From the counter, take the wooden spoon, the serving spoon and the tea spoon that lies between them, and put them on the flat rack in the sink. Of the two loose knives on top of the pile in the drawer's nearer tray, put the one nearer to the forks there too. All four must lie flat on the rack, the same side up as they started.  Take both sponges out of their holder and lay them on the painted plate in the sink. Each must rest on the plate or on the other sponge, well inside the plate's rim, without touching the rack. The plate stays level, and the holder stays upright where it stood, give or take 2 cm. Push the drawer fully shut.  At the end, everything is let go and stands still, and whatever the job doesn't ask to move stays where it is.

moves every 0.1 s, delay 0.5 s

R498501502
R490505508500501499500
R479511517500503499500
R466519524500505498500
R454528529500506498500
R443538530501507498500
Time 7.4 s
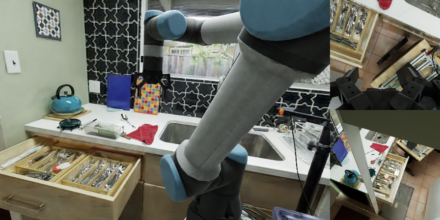C516 R488541416501600503599499516085

R433549529501508498500
R425560524502509497500
R419572516502509496500
R416582506503509497500
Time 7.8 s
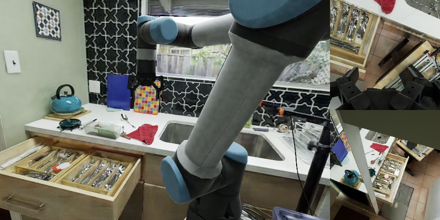C516 R477547424503600502599497511085

R417591494503509497500
R422598483503509498500
R430601474504509498500
R440600467504508498500
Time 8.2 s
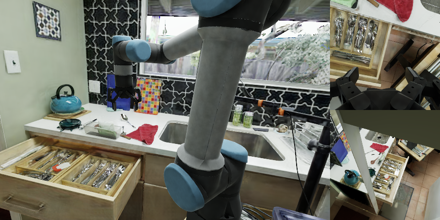C516 R451567433507600504600493500085

R451595463504507498500
R462586462503506499500
R473572465503506499500
R482555472502504499500
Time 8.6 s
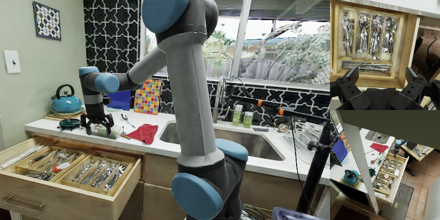C516 R425597430510599506599491489085

R490535482502503500500
R496516492
R499505497
R501502499
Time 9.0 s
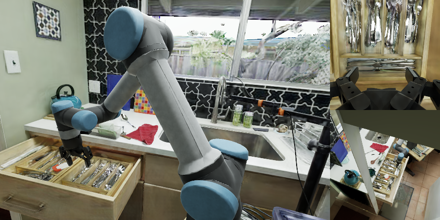C516 R408630417513599510597489480085

R501502499
R501502499
R501502499
R501502499
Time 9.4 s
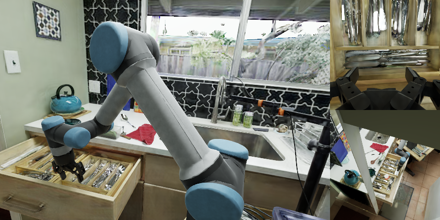C516 R404641411513599511597490476085

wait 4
R501506501499500501500
R504521505496499504500
R509538510493499508500
R513546513492499512500
R514542512493500512500
R511528508495500509500
R505513504498500504500
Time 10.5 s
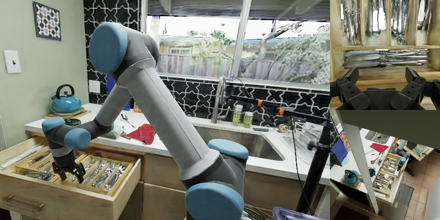C516 R405643411512599511597491477085

R502503502
hold
hold
hold
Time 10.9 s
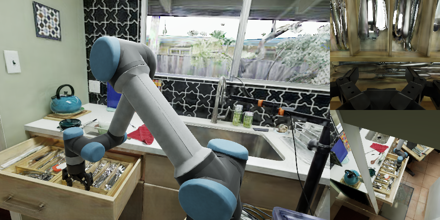C516 R409658415499600502598502478085

hold
R500502501
R499505501
R499506501
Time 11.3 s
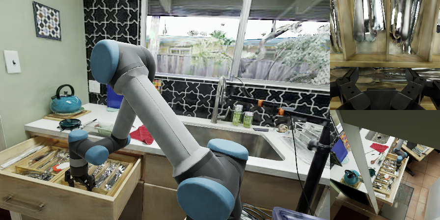C516 R410660415497600501597504478085

R499505501
R505502499
R509501498
R513500498
R512499499
R513497499
R513497498
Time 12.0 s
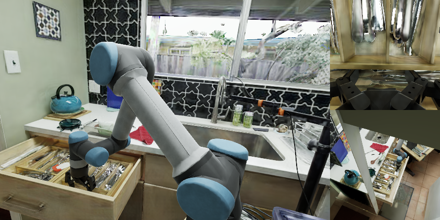C516 R410662415497600501597503478085

R513497498
R513497498
R513497498
R513497498
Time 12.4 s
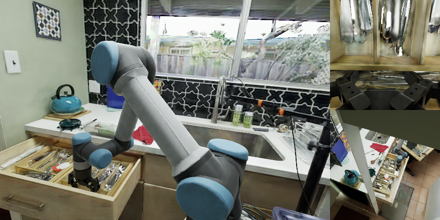C516 R414663414497600501597503478085

R512497498
R513497498
R508493499
R503490501
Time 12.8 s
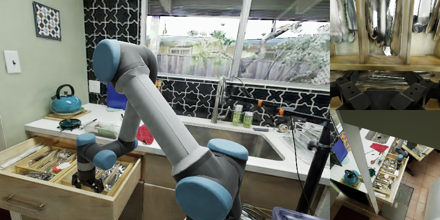C516 R420663413497600501597503478085

R493491503500500499500
R488495503
R484497503499500497500
R485499503499500497500
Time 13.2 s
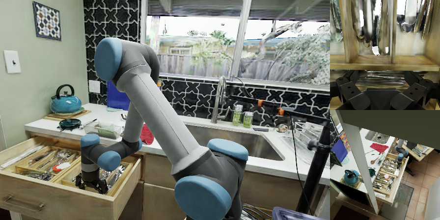C516 R424662412497600501597503478085

R485500502499500496500
R485500502499500497500
R485500501499500497500
R490500501
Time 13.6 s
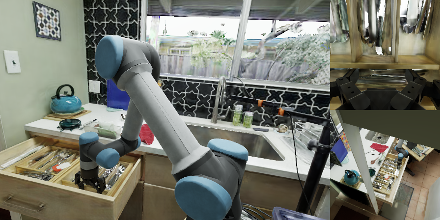C516 R421660413498600501598502478085

R490501500499500497500
R488501500499500497500
R484501501499500497500
R485500501499500497500
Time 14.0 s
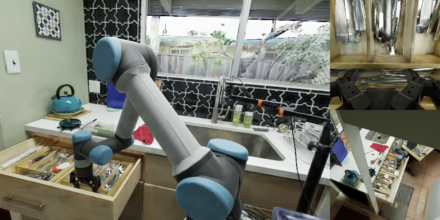C516 R416660414501600500598499478085

R485500501499500496500
R485501501499500496500
R485501501499500497500
R490501500
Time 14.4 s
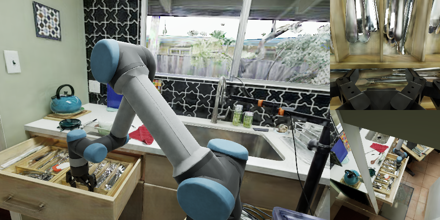C516 R411660415504600499597496478085

R494504500
R495508499
R497508499
R500506498
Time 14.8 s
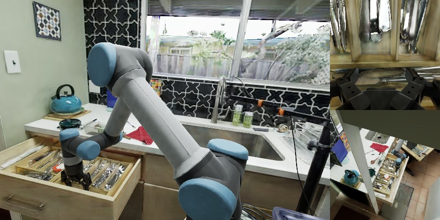C516 R405660416507600498597492478085

R506503497
R509501497
R510500497
R509499498
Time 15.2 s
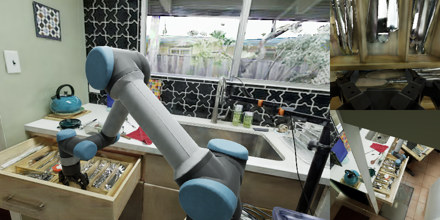C516 R403662417508600498597492478085

R506499499
R505499499
R503498500
R503497500
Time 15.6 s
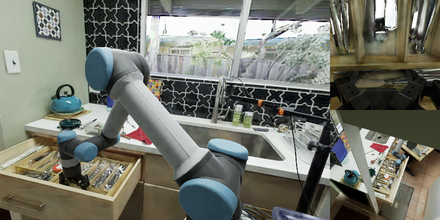C516 R405663416508600498597492478085

R503493500499500496500
R503488500499500493500
R504479499497500487500
R504472499497500484500
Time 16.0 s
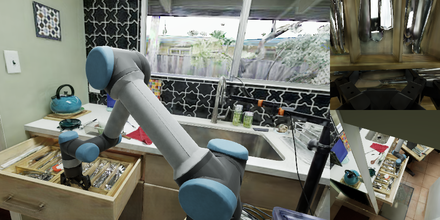C516 R406663415508600498597492478085

R505465498495500480500
R506463498496499479500
R508461497495499479500
R510462497496500480500
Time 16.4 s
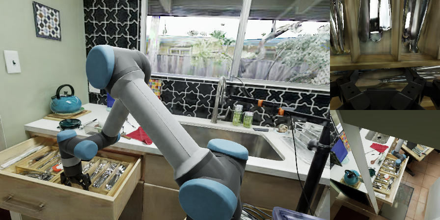C516 R407660415515599497596484478085

R514464496496500483500
R517466495497500485500
R520468494498500491500
R520468494499500496500
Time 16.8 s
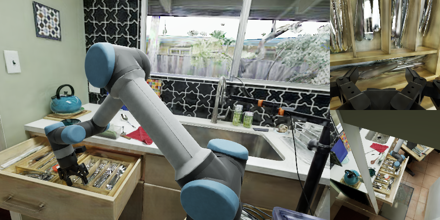C516 R408648415539592491589460480085

R519471494500500499460
R517474496500500499460
R510483498500500500460
R505490499500500500460
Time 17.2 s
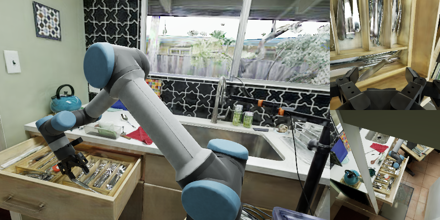C516 R414636414556582488580443482085

R501495500500500500460
R501496500500500500460
R500496500500500500466
R500496500500500500482
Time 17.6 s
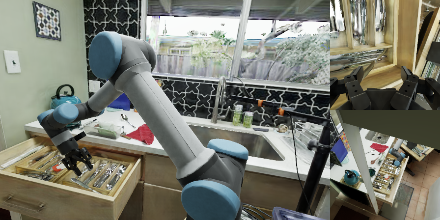C516 R419629412556582488580442482061

R500496500
R500498500
hold
hold
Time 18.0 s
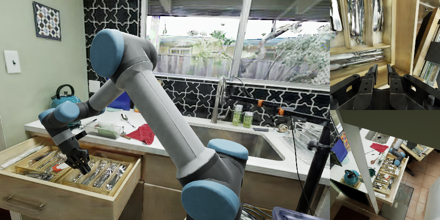C516 R420628412556582487580442482011

hold
hold
hold
hold
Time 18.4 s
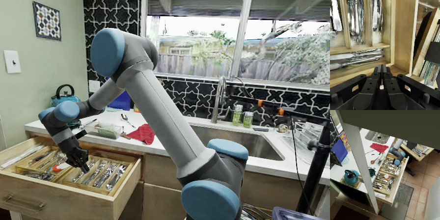C516 R420627412556582487580443482001

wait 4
R496505501501500503540
R493510503501500507540
R490513504502500510540
R489513504502500510540
R492508503502500507530
R492509503502500507532
R492510503502500508519
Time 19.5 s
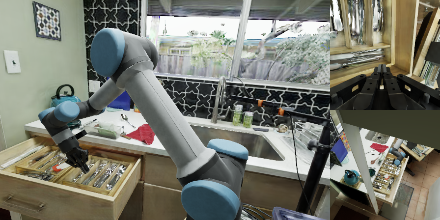C516 R419629412553584488582445482015

R489514504502500510514
R489513504502500510500
R490511504502500509500
R492512503502500508513
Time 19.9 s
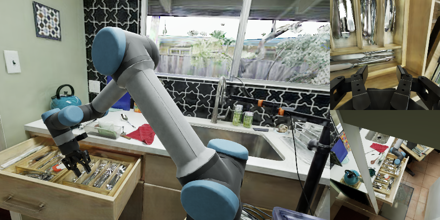C516 R416632413546588490586453481056

R492513504502500509513
R491515504503500510512
R491516503503500510500
R492514502502501508500
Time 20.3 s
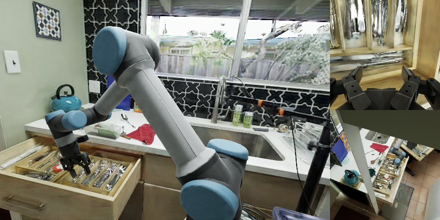C516 R412637414535593492591464480072

R494516502501501505500
R495517502500500504500
R496519502501500503500
R495518502501500503500
